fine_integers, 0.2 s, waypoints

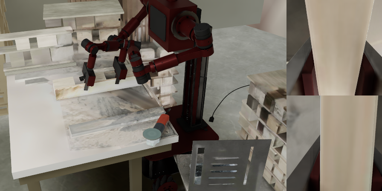R 565 -75 60, 23 -15 -96, -8 -99 14, 16. L 356 -57 70, 19 -15 -97, 7 99 -14, 16. Camera 1002 1906 1270, -33 -78 -54, -92 39 0
56517,-7475,6044,29727,-898,3528,1593,35567,-5735,6995,901,29357,-2139,1591

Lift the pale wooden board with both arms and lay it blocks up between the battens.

56593,-7463,5665,29715,-894,3603,0,35571,-5727,6601,905,29346,-2141,0
